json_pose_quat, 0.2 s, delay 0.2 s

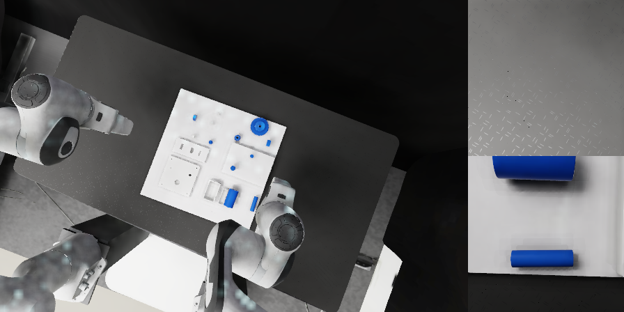R 365 -264 101, -1 2 -100, 100 3 -1, 77. L 449 268 142, 0 -1 -100, 0 -100 1, 28. Camera 448 -132 910, 4 2 -100, 35 -94 0
{"right": {"position": [0.365, -0.264, 0.101], "rotation": [0.010, -0.698, -0.716, -0.006], "gripper": 0.077}, "left": {"position": [0.449, 0.268, 0.142], "rotation": [0.003, 1.000, 0.001, -0.002], "gripper": 0.028}}

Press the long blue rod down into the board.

{"right": {"position": [0.368, -0.260, 0.087], "rotation": [0.004, -0.701, -0.713, 0.002], "gripper": 0.078}, "left": {"gripper": 0.030}}
